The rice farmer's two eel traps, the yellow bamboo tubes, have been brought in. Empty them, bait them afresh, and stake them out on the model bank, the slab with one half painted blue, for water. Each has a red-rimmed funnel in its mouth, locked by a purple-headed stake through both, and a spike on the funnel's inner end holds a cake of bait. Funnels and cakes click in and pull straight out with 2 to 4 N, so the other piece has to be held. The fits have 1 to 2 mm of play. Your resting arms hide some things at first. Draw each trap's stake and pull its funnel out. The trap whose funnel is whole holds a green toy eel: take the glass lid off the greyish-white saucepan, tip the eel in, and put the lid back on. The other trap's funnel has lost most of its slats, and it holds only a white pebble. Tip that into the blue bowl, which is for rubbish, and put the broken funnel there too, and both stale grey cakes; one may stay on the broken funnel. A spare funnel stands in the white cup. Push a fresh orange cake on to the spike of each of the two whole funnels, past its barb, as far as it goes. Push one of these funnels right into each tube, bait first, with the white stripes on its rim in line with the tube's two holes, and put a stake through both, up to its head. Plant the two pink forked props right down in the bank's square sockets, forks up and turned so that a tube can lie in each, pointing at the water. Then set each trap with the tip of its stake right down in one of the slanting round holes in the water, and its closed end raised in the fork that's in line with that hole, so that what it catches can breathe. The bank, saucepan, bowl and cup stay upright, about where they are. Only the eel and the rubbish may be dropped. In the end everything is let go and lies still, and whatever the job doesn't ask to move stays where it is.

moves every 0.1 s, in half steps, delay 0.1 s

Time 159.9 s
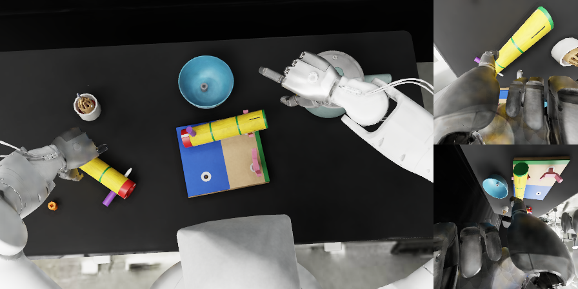C574 R536755356466585540558552437070e618699270 L419802321489599510557499582065e411685262

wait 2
L500512500500500500505
L497524501500500500505
L496530500
L497528501
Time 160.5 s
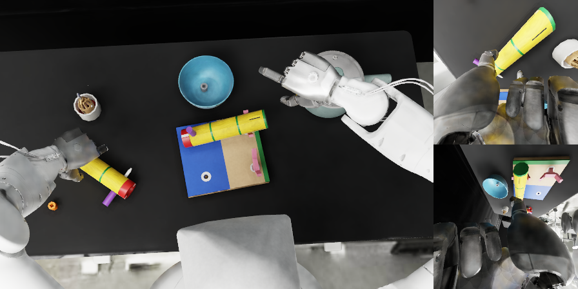C574 R536755356466585540558552437070e618699270 L419805321489599510557499582069e411687263

L499524502
L497524501
L497526501e489526500
L497528501e489528500
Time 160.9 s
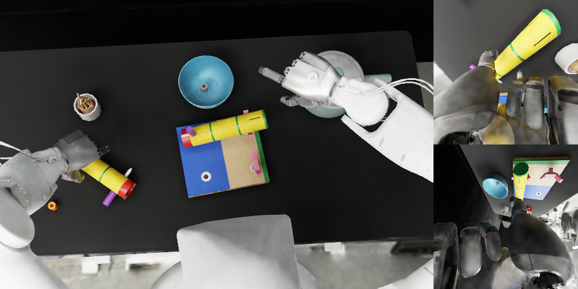C574 R536755356466585540558552437070e618699270 L418811321489599510558499582069e411692265

L496526500
L497524501
L499516502
L500506500500500500466
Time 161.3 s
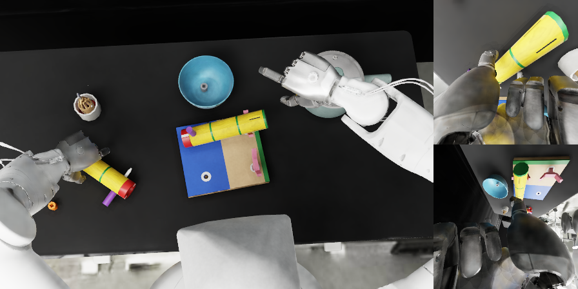C574 R536755356466585540558552437070e618699270 L417816322489599509558499582069e410696265

L500500500500500500466
L500500500500500500487
L500500500500500500495
L500500500500500500495
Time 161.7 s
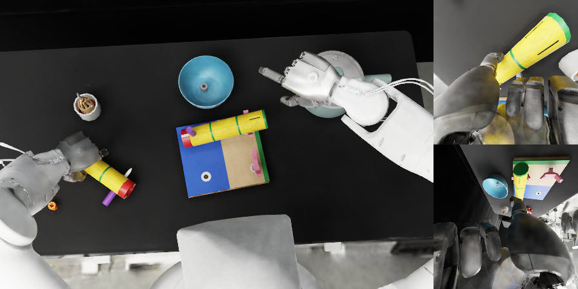C574 R536755356466585540558552437070e618699270 L417816322489599509558499582045e410696265

L500500500500500500495
L500488500500500500505
L500476500
L499470502
L500472500e486480481
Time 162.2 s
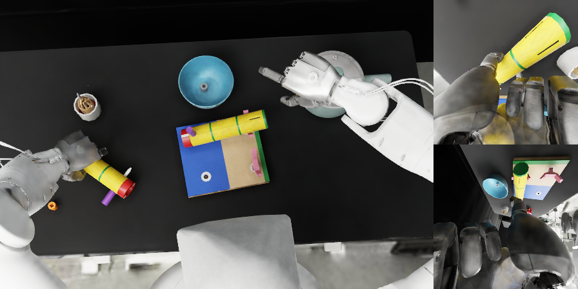C574 R536755356466585540558552437070e618699270 L417812322489599509558499582045e410693264

L500472500e486482481
L499470502
L499478502
L500490500
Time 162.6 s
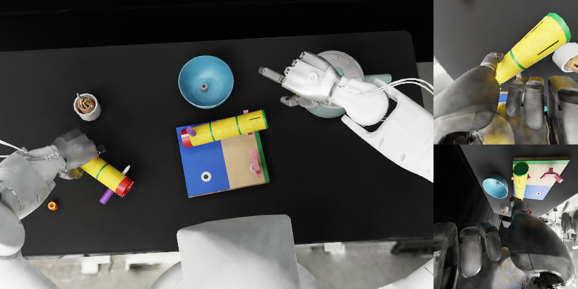C574 R536755356466585540558552437070e618699270 L417807322489599510558499582045e408690261

hold
hold
hold
R481492494507490499500e496500505
R433472474524464499500e484498517
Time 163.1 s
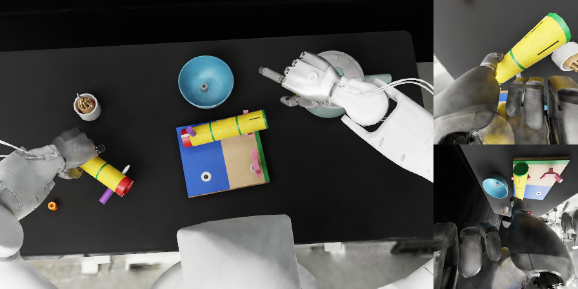C574 R535754356466585541559553439070e617699271 L417806322489599510558499582045e408689261

R388456445539436499500e471494529
R375456420547422496500e464494535
R393466414543426496500e465498531
R433484438527450498500e476500521
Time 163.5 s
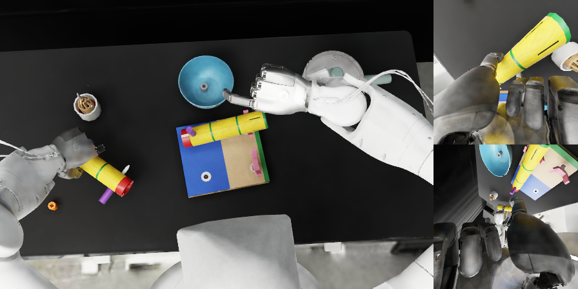C574 R510744341445572542578562496070e612698276 L417806322489599510558499582045e408689261

R474496474512482498500e490500509
R495500496
hold
hold
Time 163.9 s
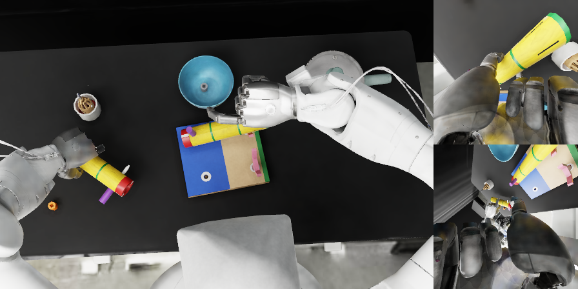C574 R507744338442570541578562505070e610698278 L417806322489599510558499582045e408689261

hold
L509498510501496498500e500502500
L532488533506486492500e501502503
L562474558509474484500e504504506
L589460578507466477500e505506509
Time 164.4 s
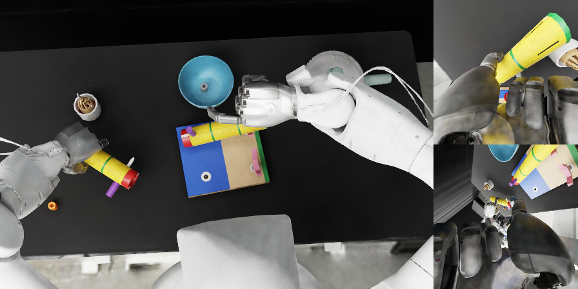C574 R507744338442570541578562505070e610698278 L424803329494599512548493587045e409690261

L610448585504460469500e507508509
L621438578500456463500e509508510
L628428566493456460500e509508510
L630422552487462458500e507508509
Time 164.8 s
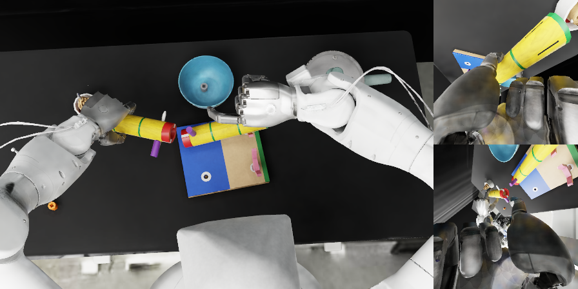C574 R507744338442570542578562505070e610698278 L450790346516598513515485598045e410691263

L627420533483468458500e507508509
L617424516479476463500e507506509
L600432505479484467500e506506507
L574448498482490475500e504504506
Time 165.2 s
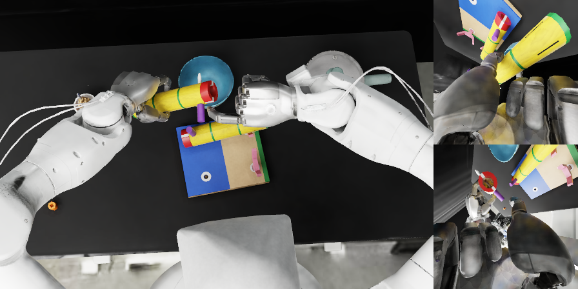C574 R507744338442570542578562505070e610698278 L476773350542591504493499600045e411692265

L543470496490496487500e503502503
L516488498e502502501
hold
hold
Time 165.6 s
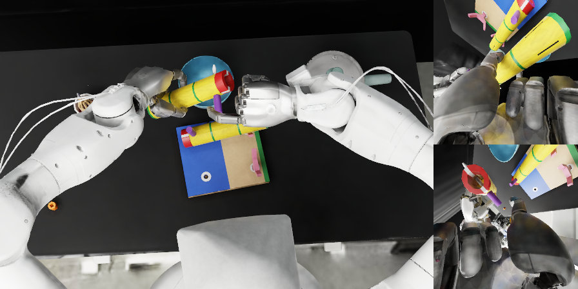C574 R507744338442570542578562505070e610698278 L481769349546589501492503600045e412692265

hold
hold
R494508504499500502468
R485518509499500502468
R483522510500500500488
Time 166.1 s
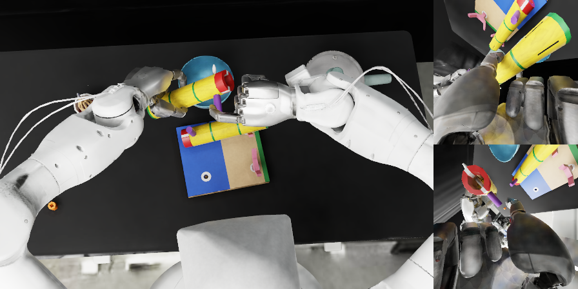C574 R506745339442570541578562505046e609699279 L481769349546589501491503600045e412692265

R483520510
R485520511499500502500
R485520511
R485520511
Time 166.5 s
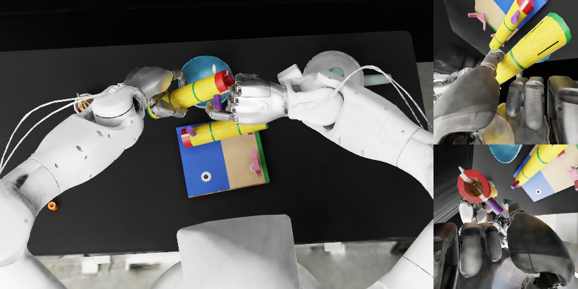C574 R502750342441569541578563505038e605701282 L481769349546589501491503600045e412692265

R489514506e492522508
R495506502499500502468e501518503
R502504501499500502468
R500500500500500500489
